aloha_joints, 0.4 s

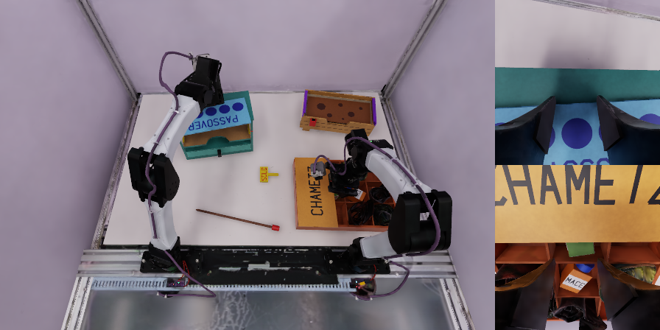R joints 4 83 56 -61 -17 -84, 237 -268 82, 0 30 -95, 100 -2 -1, 56. L joints -18 114 113 -43 -20 -20, 512 189 233, 75 12 -65, 18 -98 3, 53. Camera -159 29 954, 49 3 -87, 1 -100 -2
[-0.317, 1.987, 1.971, -0.746, -0.354, -0.357, 0.59, 0.068, 1.456, 0.983, -1.070, -0.305, -1.462, 0.62]

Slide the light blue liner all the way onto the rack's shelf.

[-0.337, 1.989, 1.966, -0.782, -0.366, -0.356, 0.60, 0.068, 1.456, 0.983, -1.070, -0.305, -1.462, 0.63]
